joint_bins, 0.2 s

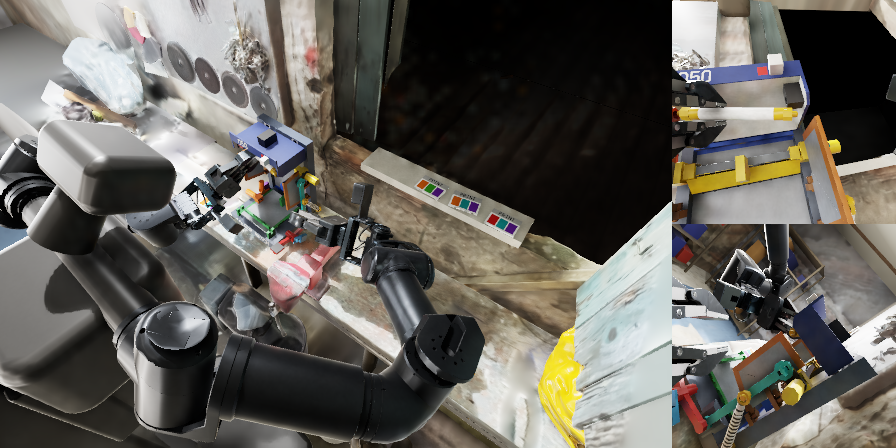R joints 113 -125 -92 -102 -91 18 46, 384 -26 163, -16 98 -13, 80 5 -60, 28. L joints -30 58 -89 -134 -67 74 21, 415 160 232, 88 -24 42, 46 14 -88, 13. Camera 12 -461 824, 48 41 -77, 65 -76 0

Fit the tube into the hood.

128 128 128 128 128 128 128 69 130 129 130 127 132 128 133 0
